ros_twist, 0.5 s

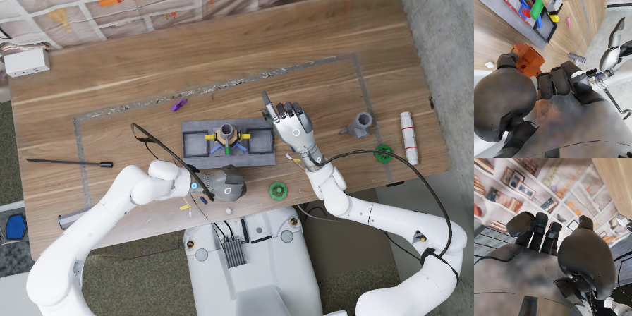R 601 -135 298, 90 21 -39, -40 3 -91, 60, tips -58 -124 241, -55 -198 240, -11 -127 172, 11 -127 167, 23 -134 139. L 421 13 180, 50 -19 -84, -24 -97 8, 42, tips -75 139 220, -77 196 222, -32 148 127, -13 151 125, 2 166 111. Camera 290 20 1384, 16 -3 -99, -21 -98 0

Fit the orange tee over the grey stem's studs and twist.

right_twist: {linear: {x: 0.000, y: 0.000, z: 0.000}, angular: {x: 0.00, y: 0.00, z: 0.00}}
right_gripper: {position: 0.062}
right_thumb: {thumb_x: 0.000, thumb_y: 0.000, thumb_z: 0.000}
right_index: {index_x: 0.000, index_y: 0.000, index_z: 0.000}
right_middle: {middle_x: 0.000, middle_y: 0.000, middle_z: 0.000}
right_ring: {ring_x: 0.000, ring_y: 0.000, ring_z: 0.000}
right_little: {little_x: 0.000, little_y: 0.000, little_z: 0.000}
left_twist: {linear: {x: 0.056, y: -0.010, z: 0.098}, angular: {x: -0.16, y: -0.05, z: 0.64}}
left_gripper: {position: 0.000}
left_thumb: {thumb_x: 0.000, thumb_y: 0.000, thumb_z: 0.000}
left_index: {index_x: 0.000, index_y: 0.000, index_z: 0.000}
left_middle: {middle_x: 0.000, middle_y: 0.000, middle_z: 0.000}
left_ring: {ring_x: 0.000, ring_y: 0.000, ring_z: 0.000}
left_little: {little_x: 0.000, little_y: 0.000, little_z: 0.000}
